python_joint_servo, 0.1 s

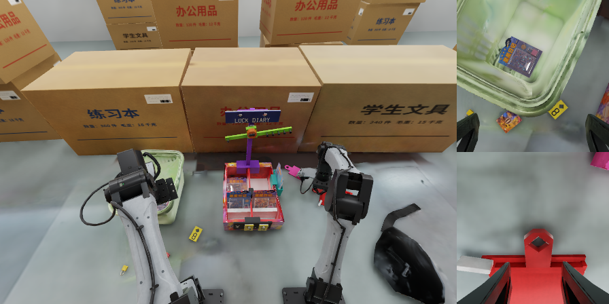R joints -16 132 110 -70 10 -81, 411 -352 36, -8 -16 -98, 90 -43 -1, 47. L joints 25 73 87 -78 1 2, 247 313 273, 42 17 -89, 38 -92 0, 95. Camera -71 69 822, 68 1 -73, -1 -100 -2
right.servo_j([-0.285, 2.308, 1.920, -1.222, 0.175, -1.415])
right.gripper.move(0.047)
left.servo_j([0.436, 1.267, 1.525, -1.362, 0.016, 0.038])
left.gripper.move(0.095)

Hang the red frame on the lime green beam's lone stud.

right.servo_j([-0.297, 2.315, 1.892, -1.167, 0.172, -1.426])
right.gripper.move(0.046)
left.gripper.move(0.096)
